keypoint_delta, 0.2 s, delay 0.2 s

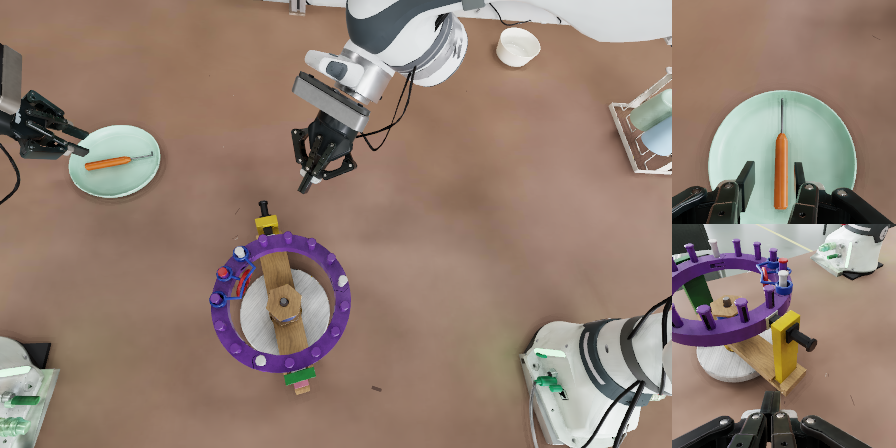R 3 552 305, -41 66 -63, -84 -1 54, 3. L -445 621 416, 53 83 15, 30 -2 -95, 38. Camera 706, 10 92 39, 99 -10 0

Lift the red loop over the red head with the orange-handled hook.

R500500500496500502504500497 L498460494506496502506497502
